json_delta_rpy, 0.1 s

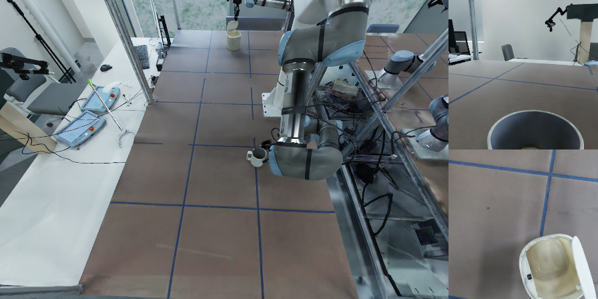R 345 -792 278, 4 3 -100, 16 -99 -2, 26. L 194 508 68, 91 32 -27, 33 -94 0, 88. Camera 376 1122 1023, 2 -57 -82, -100 -4 0

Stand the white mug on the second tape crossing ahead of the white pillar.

{"right": {"grip": 0.30}, "left": {"position": {"x": 0.3, "y": 0.3, "z": -0.7}}}
